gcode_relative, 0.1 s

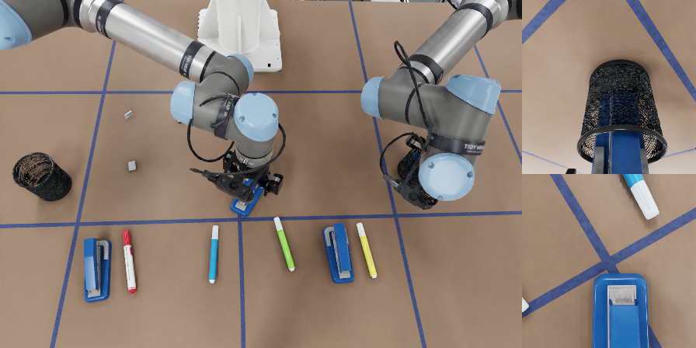R 524 21 33, 0 0 -100, -50 -87 0, 82. L 488 461 128, -54 47 -70, -66 -75 0, 82. Camera 852 -10 807, -42 6 -91, 5 100 5

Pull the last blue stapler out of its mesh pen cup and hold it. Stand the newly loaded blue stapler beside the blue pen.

T1 G91 G1 X0.0 Y-0.1 Z-1.6 A0.0 B0.0 C0.0 S78.4
T2 G91 G1 X0.0 Y0.0 Z0.0 A0.0 B0.1 C-0.1 S41.8
